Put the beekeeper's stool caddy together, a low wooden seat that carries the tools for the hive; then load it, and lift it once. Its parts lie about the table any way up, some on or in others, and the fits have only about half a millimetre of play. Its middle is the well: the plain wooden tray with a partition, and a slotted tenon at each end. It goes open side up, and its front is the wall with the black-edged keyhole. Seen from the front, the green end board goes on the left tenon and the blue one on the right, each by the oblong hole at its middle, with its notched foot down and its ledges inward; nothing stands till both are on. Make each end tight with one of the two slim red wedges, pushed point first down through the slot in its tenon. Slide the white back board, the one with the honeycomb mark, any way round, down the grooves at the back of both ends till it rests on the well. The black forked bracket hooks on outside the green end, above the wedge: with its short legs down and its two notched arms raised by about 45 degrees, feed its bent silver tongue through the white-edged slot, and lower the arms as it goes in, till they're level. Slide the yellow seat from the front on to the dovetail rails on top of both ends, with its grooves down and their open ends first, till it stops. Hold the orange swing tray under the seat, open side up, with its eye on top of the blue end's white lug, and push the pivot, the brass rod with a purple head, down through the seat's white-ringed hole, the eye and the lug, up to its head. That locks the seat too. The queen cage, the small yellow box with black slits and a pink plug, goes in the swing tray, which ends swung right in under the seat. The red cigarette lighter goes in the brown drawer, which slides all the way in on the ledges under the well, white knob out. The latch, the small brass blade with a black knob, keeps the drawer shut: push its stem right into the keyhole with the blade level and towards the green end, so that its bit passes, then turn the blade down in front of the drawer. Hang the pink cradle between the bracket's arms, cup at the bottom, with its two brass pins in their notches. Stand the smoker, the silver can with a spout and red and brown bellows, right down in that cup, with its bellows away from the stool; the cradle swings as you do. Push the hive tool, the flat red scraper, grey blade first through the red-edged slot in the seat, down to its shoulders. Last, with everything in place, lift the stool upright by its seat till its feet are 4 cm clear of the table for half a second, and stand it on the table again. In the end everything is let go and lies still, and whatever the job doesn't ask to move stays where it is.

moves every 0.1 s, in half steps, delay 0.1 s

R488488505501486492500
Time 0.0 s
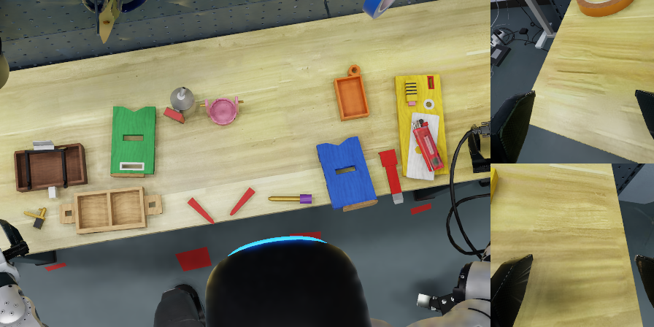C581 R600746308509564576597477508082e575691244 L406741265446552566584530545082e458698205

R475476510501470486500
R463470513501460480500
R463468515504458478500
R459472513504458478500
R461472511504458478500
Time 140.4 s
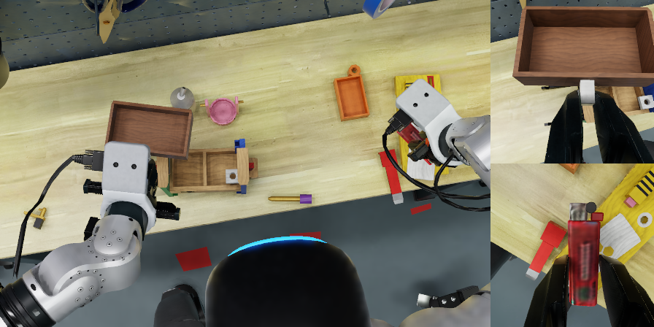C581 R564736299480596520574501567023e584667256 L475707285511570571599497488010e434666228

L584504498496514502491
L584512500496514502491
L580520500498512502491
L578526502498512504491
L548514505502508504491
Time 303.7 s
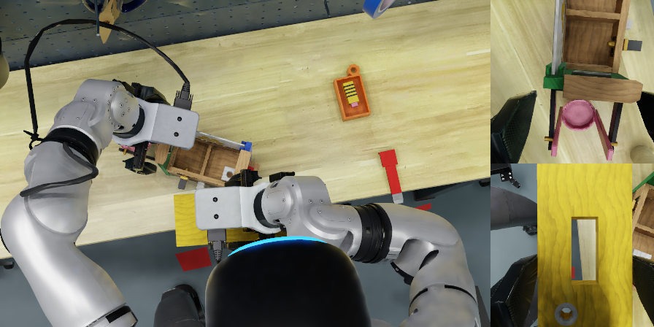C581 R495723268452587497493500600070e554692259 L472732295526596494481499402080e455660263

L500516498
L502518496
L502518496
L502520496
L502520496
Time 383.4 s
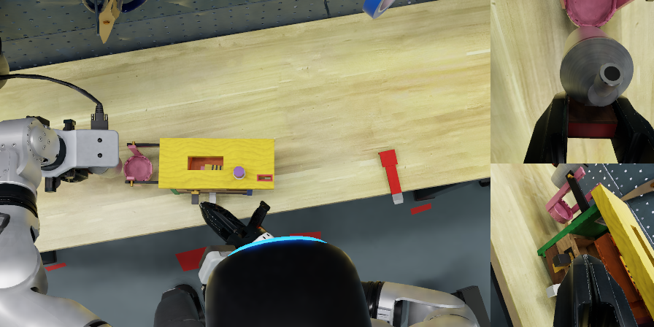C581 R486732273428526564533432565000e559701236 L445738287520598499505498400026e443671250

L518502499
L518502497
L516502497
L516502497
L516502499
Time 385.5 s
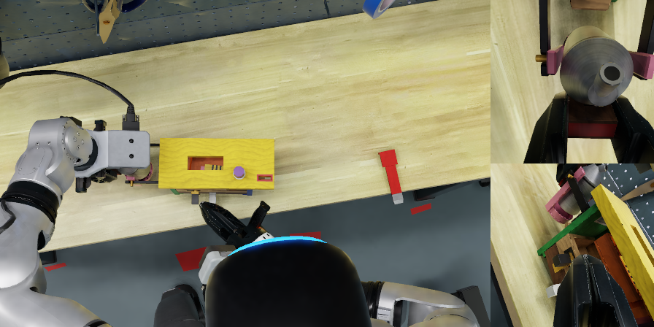C581 R486732273428526564533432565000e559701236 L454738287521598498504498400026e443670250

L500510500
L500514498
L496512496
L492512495
L492508495499502510490
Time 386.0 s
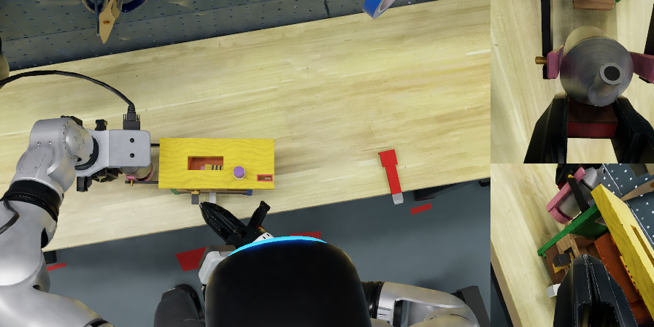C581 R486732273428526564533432565000e559701236 L455739287521598499504498400026e444671250

L494508496499502520490
L498506496498500530490
L500502498499500536490
L502502498500500526490
L498502498501500514490
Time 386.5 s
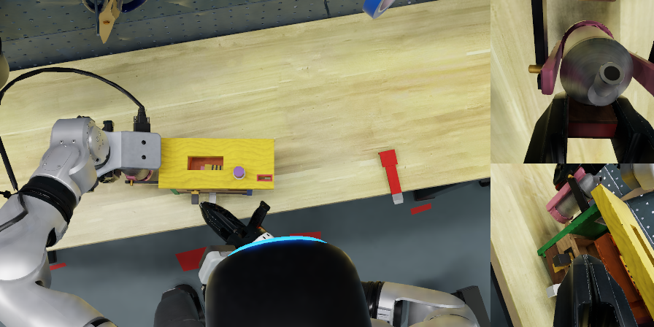C581 R486732273428527564533432565000e559701236 L455740287505600498504498400026e444670252

L496502500
hold
hold
hold
hold
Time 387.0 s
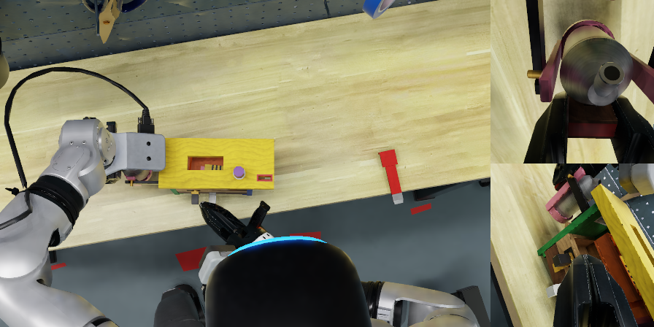C581 R486732273428527564533432565000e559701236 L454740287501600498504498400026e445670252

hold
hold
L500502500
L498502498
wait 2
L498502498498498500514
L498502498498498500513
L500502498498500500512
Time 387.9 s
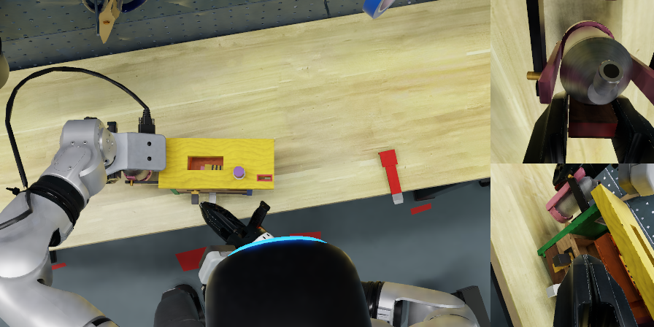C581 R486732273428527564533432565000e559701236 L454740287501600499504499400037e445670252

hold
hold
hold
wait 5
R527502494496492502500
R553502490494482506500
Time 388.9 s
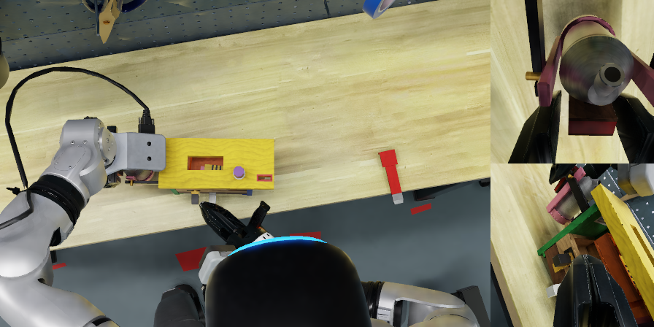C581 R486732272428527564533432565000e561700237 L454740287501600498504498400039e445670252

R573502489487482507500
R571496489481488511500
R553494494483494511500
R556496502481500509500
R564500507477506506500
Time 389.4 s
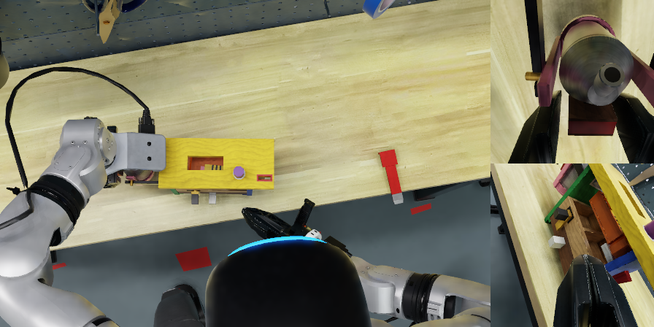C581 R502733270421530554528439575000e574694237 L454740287501600498504498400039e445670252

R576506509476508502500
R571504511473516506514
R575506513471522508508
R555504512480518505505
R551504514482524505507
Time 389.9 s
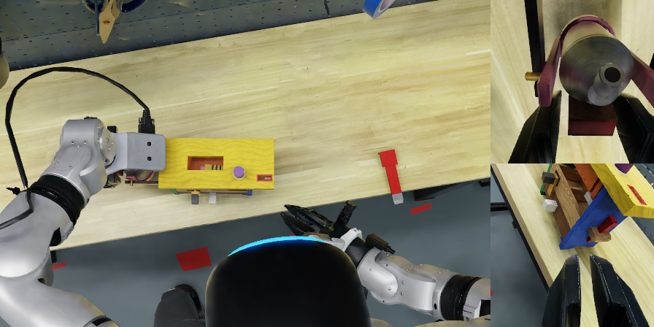C581 R517734271425538554537456582008e581687235 L454740287501600498504498400039e445670252

R553508514482530505509
R565512515477536506515
R565510519479538507511
R567512519478540504516
R569514519478540504511
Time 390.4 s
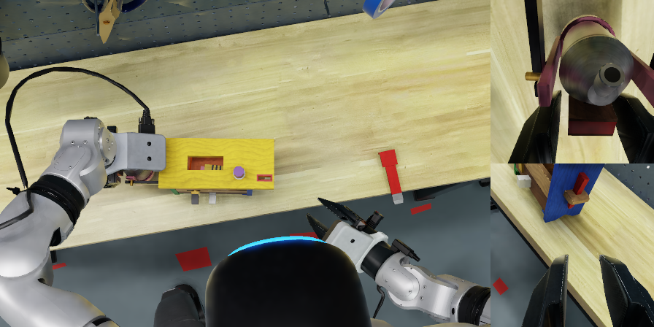C581 R529737274438546564558472577030e584684232 L454740287501600498504498400039e445670252

R569514517480540505516
R569516517480540505511
R571518517481540507506
R571520517483542507500
R571522515483542509500
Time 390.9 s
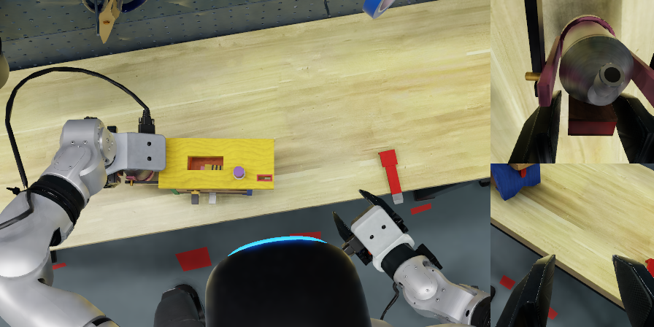C581 R540740276453553571577485562045e586683229 L454740287501600498504498400039e445670252

R569524515485542509500
R567522515487540507500
R559520512489534507500
R551516510490528505500
R538512507494518502500
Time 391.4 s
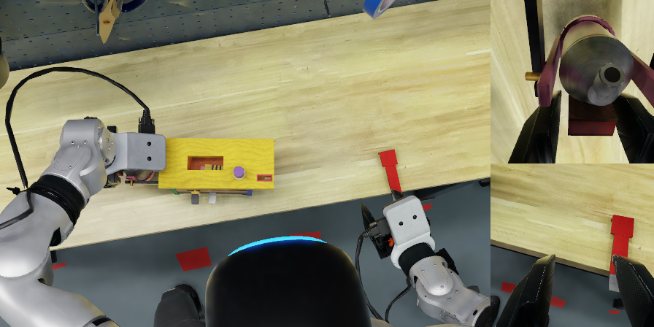C581 R552744279469558576592497540046e585683226 L454740287501600498504498400039e445670252

R532510506496516500500
R530510504496514500500
R532510504496514502500
R532508504496514502500
R530508504496514500500
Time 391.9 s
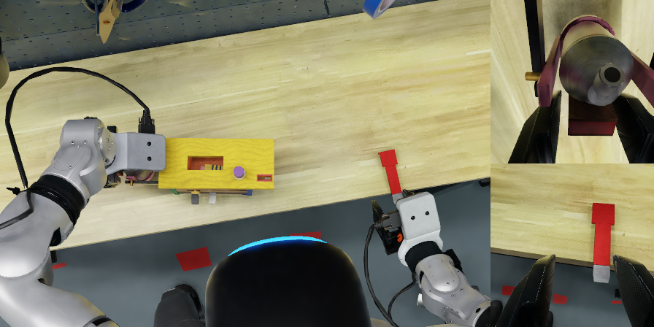C581 R557746280475560576595502530046e585684225 L454740287501600498504498400039e445670252

R530508504496514500500
R528508502496512500500
R524506502496508498500
R516504501
R514502501
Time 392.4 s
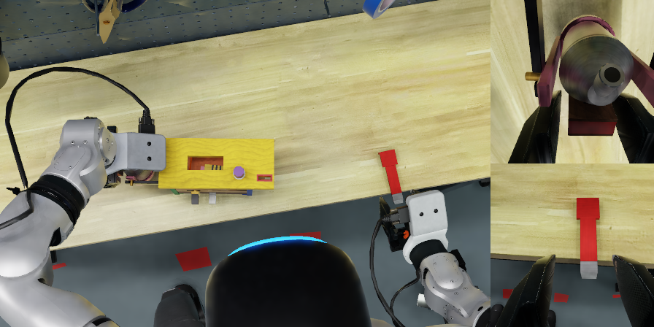C581 R559747280479561576597503524046e585684225 L454740287501600498504498400039e445670252

R512500501
R512500503
R512500501
R510502501
R506502500
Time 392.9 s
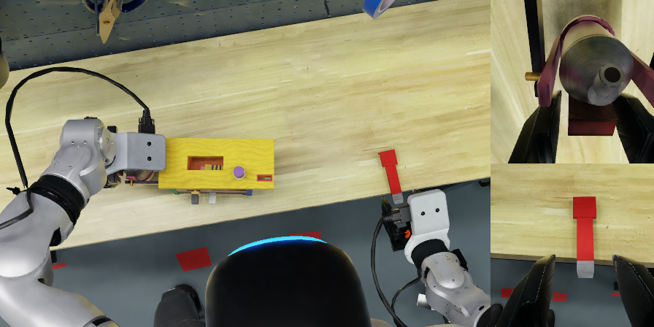C581 R560747281480562576597503523046e585684225 L454740287501600498504498400039e445670252

hold
hold
hold
R498504504500500500495
R497506510500500500495
R495510512
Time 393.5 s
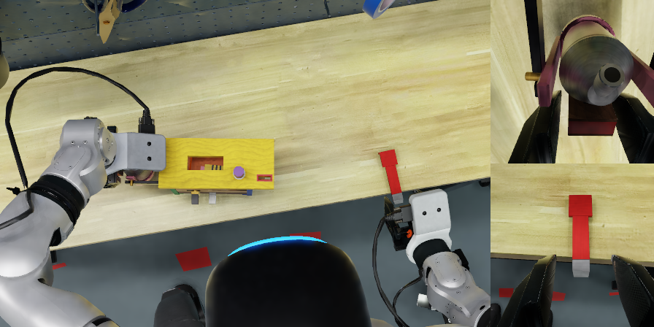C581 R561747281481562576597502523043e585684225 L454740287501600498504498400039e445670252

R495510512
R495512512502502500500
R495512514
R495508512
R495506512
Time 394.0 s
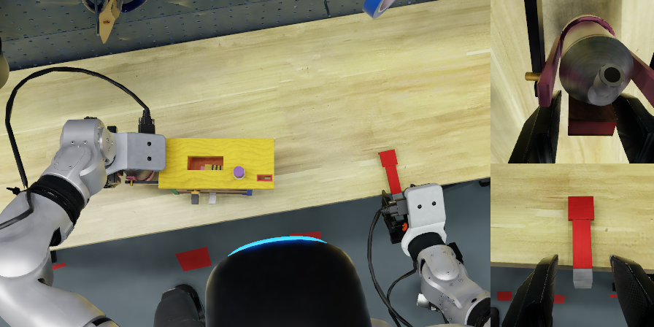C581 R560750284482562577598502521041e583687227 L454740287501600498504498400039e445670252

R495508512
R493510514
R495510514
R495508512
R496504506
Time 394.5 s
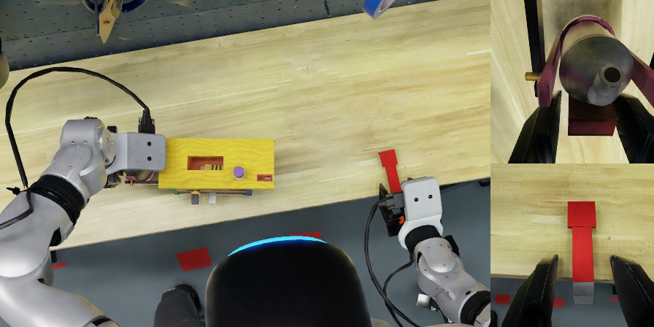C581 R560751286482561577598501522041e581689228 L454740287501600498504498400039e445670252

R496504500
R496504498498498498460
R496504498498498498460
R496504498498498500473
R494504496498498500485
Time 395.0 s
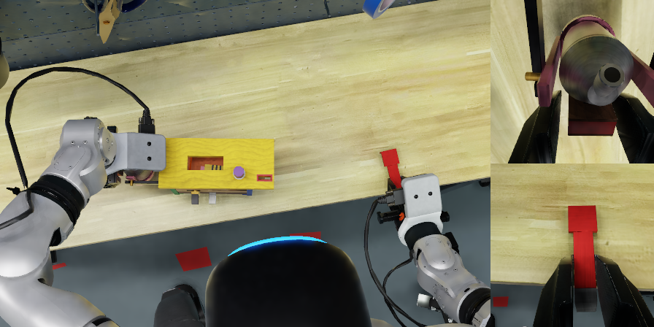C581 R560751287483561578598501521016e581689229 L454740287501600498504498400039e445670252

R494504496498498500485
R496504496498498500485
R496504496
R496504496
R496504498
R496504498
R496504496
R496504496
R496504496
R496504496
R494478502500498502490 L498476500
R492452505504496502490 L498452500
R471430516512484507490 L500428502
R452422529517474513490 L504418502
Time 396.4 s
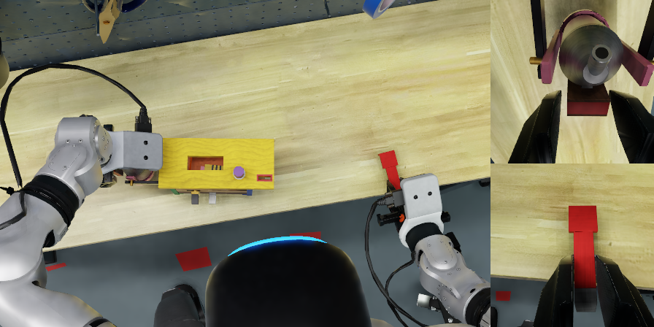C581 R558748287479561576597501525016e583686229 L453735287500600498503498400039e444667251

R440428530519464515490 L512418501503498492500
R434432529521460514490 L518422499503498486500
R434434527521458512490 L532444498508498473500
R434434523521458512490 L544464499513498461500
R437438517519456509490 L554480500515500455500
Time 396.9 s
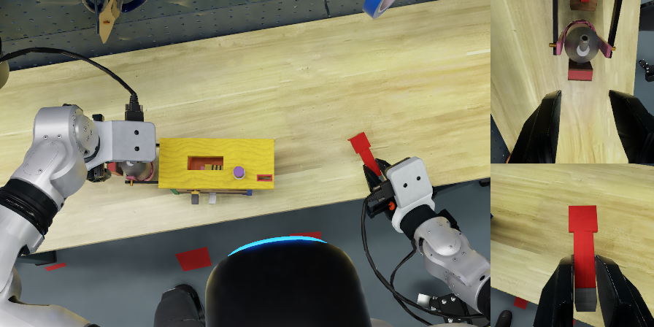C581 R545734291452550572585506553016e586682233 L456721286513599501506500400039e439660247

R435440513519456509490 L558482502517500453500
R437442512520456507490 L558482504518500451500
R439444510520456505490 L556480502518498451500
R441448508520456503490 L556478504520498451500
R443450506518456501490 L552476504519496453500
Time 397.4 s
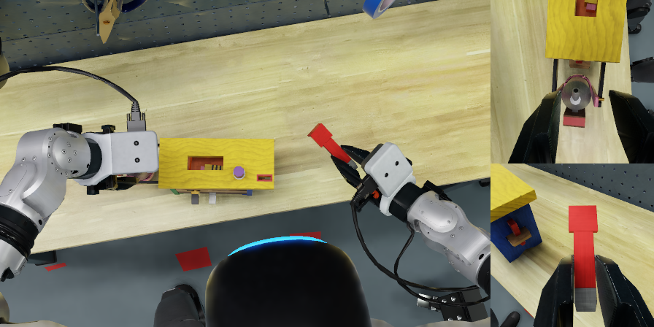C581 R532724292428540557562502578016e586680239 L467720284545589511509507401039e436661241

R446454504518456501490 L554476504520498451505
R448456502516456499490 L552476504518498451505
R450460500516456497490 L550476506518496451500
R450464498516456497490 L550476506517496453500
R454468499516456495490 L550476504519496453500
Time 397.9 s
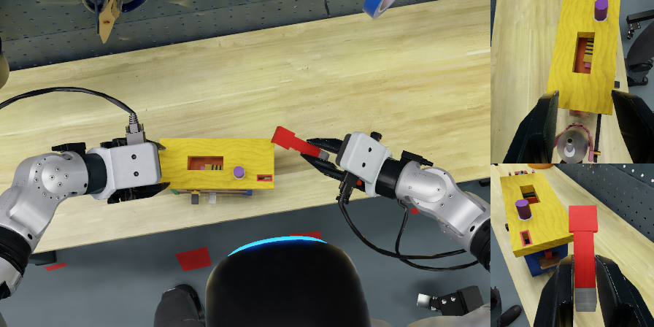C581 R520717291413537532532494594016e584679247 L478718283571567520515514402043e436665237

R454470499516456495490 L550474504520496451500
R458472499517458491490 L548474503520496451500
R460476499517460491490 L544474505517496453500
R476482502512474495490 L528480506512496469500
R480484503510478495490 L522482506510496473500
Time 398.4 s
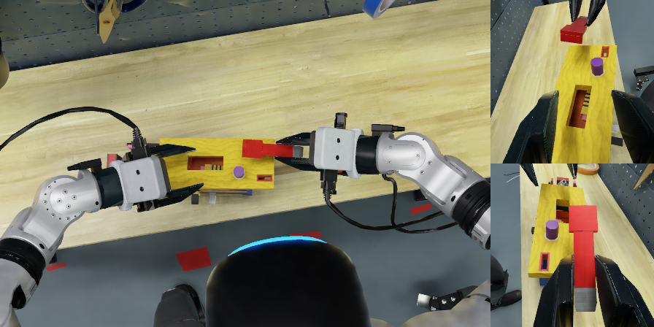C581 R512714289409541508501485599016e579678254 L488716283588539527521518404043e437673236

R480484505510478495490 L520484503510496475500
R475480506512478497490 L524486502510496475500
R482484505510482497490 L518486503508496478500
R484484505510484497490 L508490503505498486500
R481484507512482497490 L502492502503498492500
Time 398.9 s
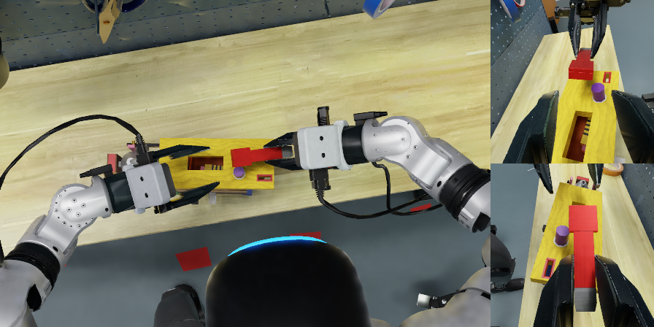C581 R509714288411546496487482598016e576678258 L492715283592525530525520405043e439678236

R479486507512480495490 L498494502
R481488509512480495490 L500496500
R485486509510486499490
R491484509508494503490
R493480510506498504490
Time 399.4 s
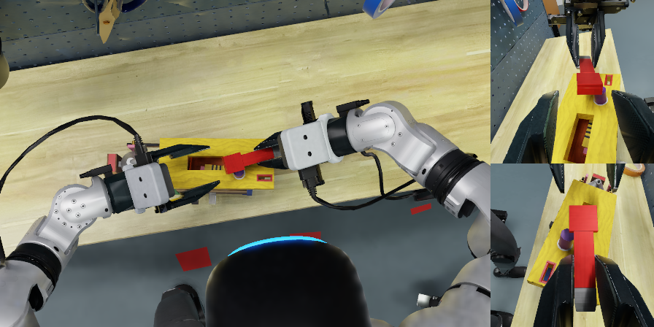C581 R506715287416552487474480594016e573678261 L492714283593523530526520406043e439678236

R491478509506498506490
R493478512506500506490
R491478511508500507490
R493480510506500506490
R495486508504500504490
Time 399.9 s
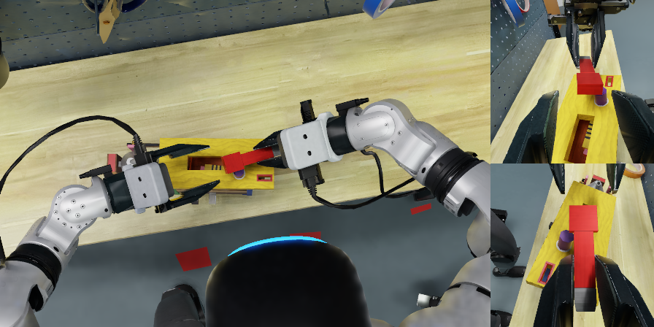C581 R506714288415551487473479594016e573678262 L492714283593522531526520406043e439679236

R498492506
R500496504
hold
hold
hold
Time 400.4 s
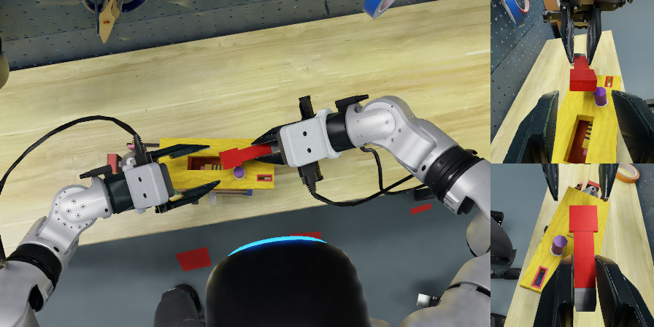C581 R505713288414550488473477594016e572678262 L492714283593522531526520406043e439679236

hold
L506500502
L512500505
L516502505502500502500
L518502505
L520502505
L520502505502502504500
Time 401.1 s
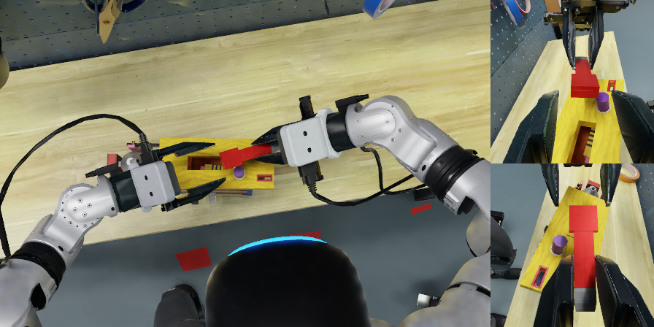C581 R505713289414550488473477594016e572678262 L495714284592522532527521406043e440679237

L514504503
L514506503500502504495
L516506505500502502495
L520506505
L518506505
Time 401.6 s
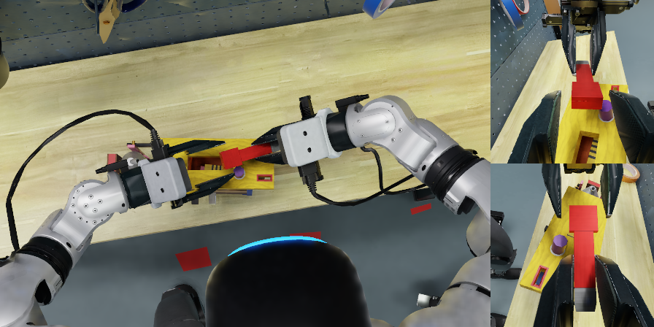C581 R505713289414550488473477594016e572678262 L498714285592522531527521406039e441680238

L514506505
L508504503
L506504500
L504502500500502502462
L504502500500502502462
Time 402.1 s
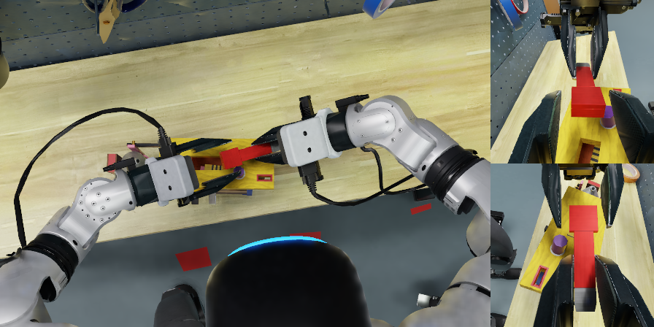C581 R505713289414550488473477594016e572678262 L499715286592523531527521406032e441680239

L504502500500502502476
L504502500500502502477
L502502500500502502477
L502500500502502500477
hold
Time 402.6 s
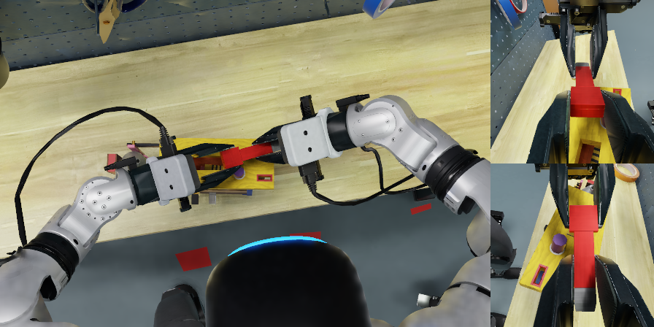C581 R506713289415551488473477594016e572677262 L500715286592523531526521406024e441680239

hold
hold
hold
R498500498500500502514
R498500498500500502511
R498500498500500500509
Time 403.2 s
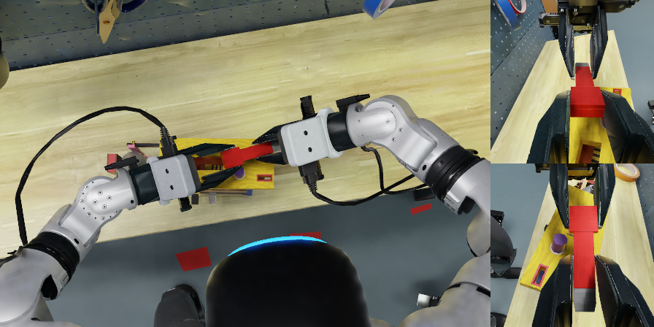C581 R505713288414550488473477594021e572677262 L500715285592523530525522406024e442681239

R504504502
R504504502
R504504502
R504502502
hold
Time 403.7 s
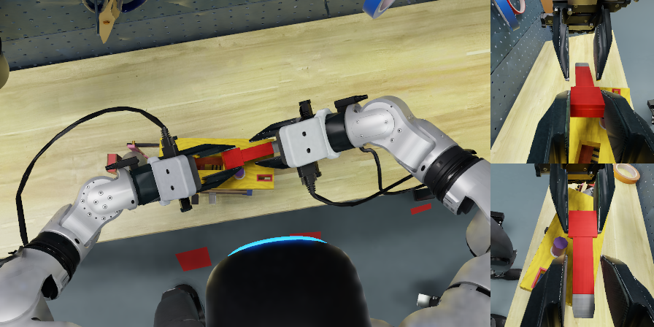C581 R505713288414550488473477594026e573677262 L500715285593523530525522406024e442681239

hold
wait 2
R520490501
R538480503500502502500
R544476495495512514500
R537480487492520524500
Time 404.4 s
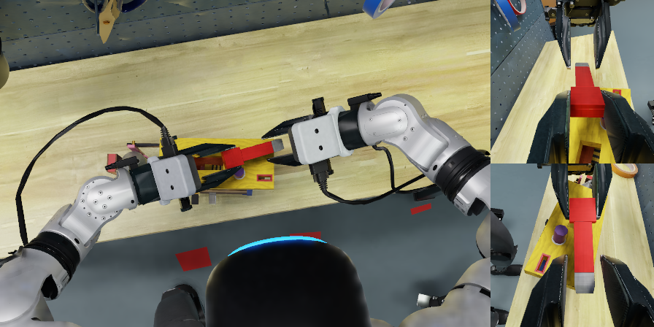C581 R510712289415551490475478594026e575676260 L500715286593523530526522406024e442681239

R525490482492526531500
R517494485494528534500
R513502485493530536500
R517506485494530534500
R517516485492532533500
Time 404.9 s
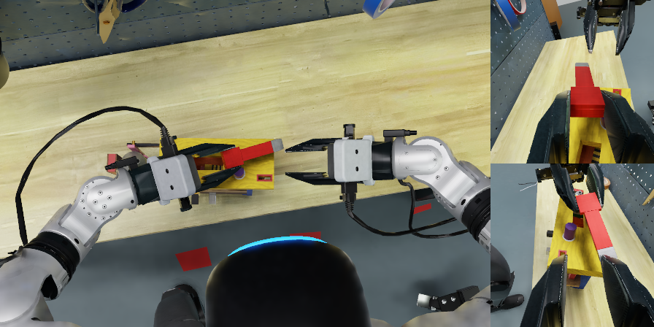C581 R516713285405532505500483599026e581680250 L500715286592523530526522406024e442681239

R517520483492530533500
R519528483492530531500
R521532483492532531500
R523542482492532529500 L502494498505510510490
R526548478492530529500 L506486496511520521490
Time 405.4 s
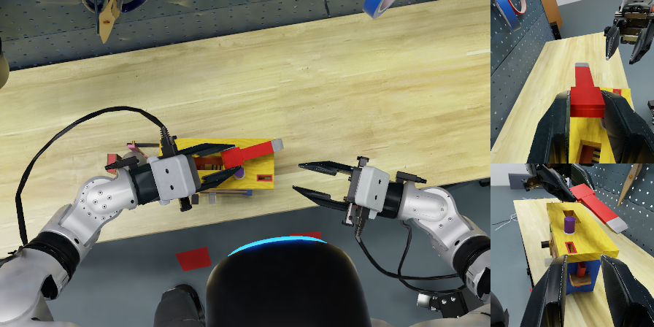C581 R520718281404509527527494596026e578689240 L500715286592523530525522406024e442680240

R519534481495518518500 L511484493516530529490
R513520489498508506500 L513490487514532531490
R507508490 L511494487514532531490
R499508488 L509494489514532531490
R497504488 L509494491514530531490
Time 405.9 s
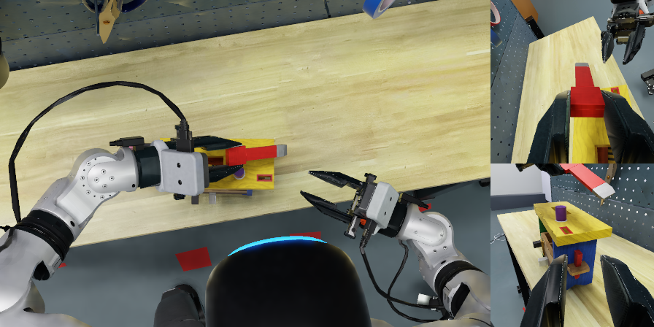C581 R524723280408500538538499592026e572695236 L501710285591538515500536407024e441674244

R495504488 L507494492514530531490
R497504490 L507496492516530533490
R497504492 L507496492516530533490
R498504494 L511496491516532531490
R498502496 L511496493514530531490
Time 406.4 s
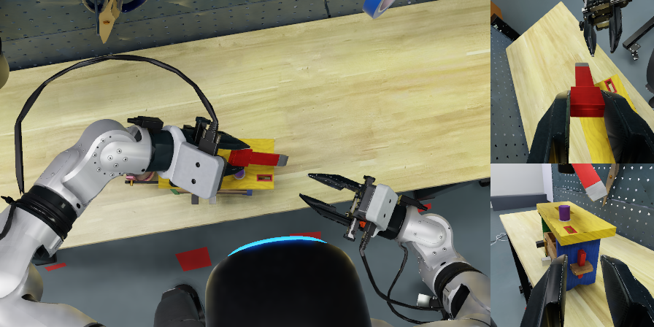C581 R523723279407500537537499593026e572695236 L501708285582557501470544415024e442669249

L508496495516530531490
L506496494516530531490
L506498494516530531490
L508498497516530531490
L506498496516530531490
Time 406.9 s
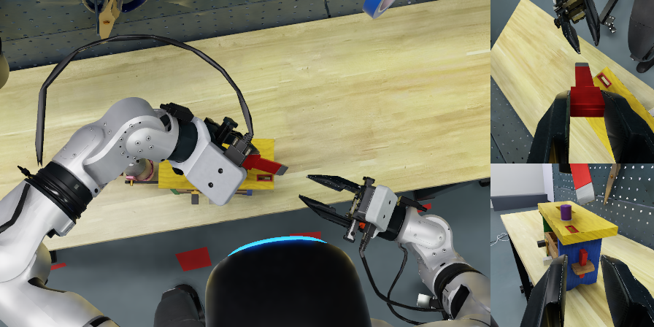C581 R523723279407500537537500593026e572695236 L503706284566574491442543431024e445665254

L506498498516530531490
L504498498518530531490
L506498498518530531490
L506498500518528531490
L506498500518528531490
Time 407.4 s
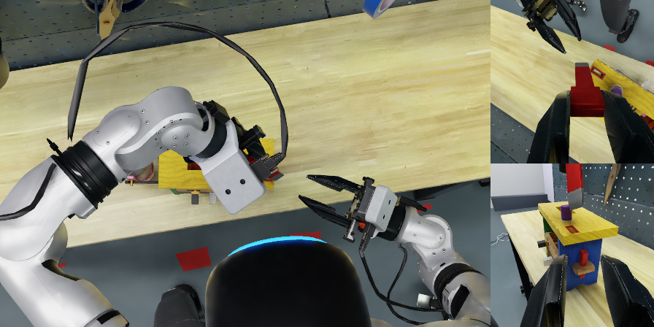C581 R523723279407500537537500593026e572695236 L504704283545588487419535452024e451661260

L504500500518528531490
L504500500518530531490
L504500502518530531490
L504500504518530531490
L504502504518528529490e541462519
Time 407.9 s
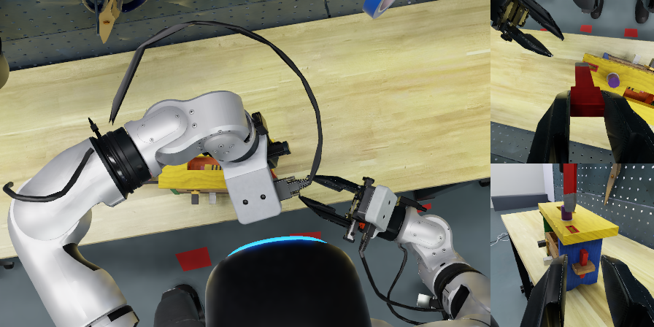C581 R523723279407500537537500593026e572695236 L506703283520598491404518480024e458657265

L504502504520528530490e543458515
L502510504514520525490
L502518500509514517490
L500518504507510513490
L499516508509508511490
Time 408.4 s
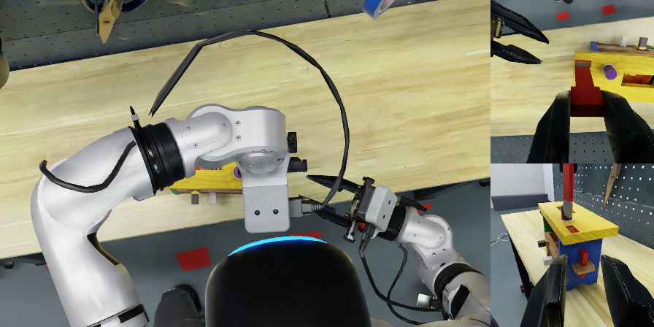C581 R523723279407500537537500593026e572695236 L507704283505600497400504495024e464652268

L501512508507508509490e520482503
L501506508506504506490e514480501
L500502506
L502502502
L502498506
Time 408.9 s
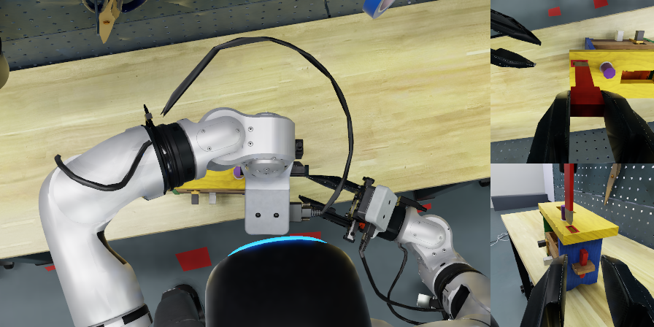C581 R523723279407500537537500593026e572695236 L507706283500600499400500500024e467650268

L504498506
L502498506
L502498504
hold
hold
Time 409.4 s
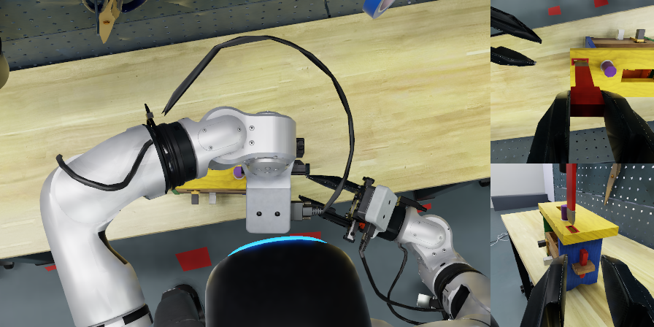C581 R523723279407500537537500593026e572695236 L507706283500600500400500500024e467650268

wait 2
L502504500
L502508500502498500490
L502510500
L500514500
L500516496
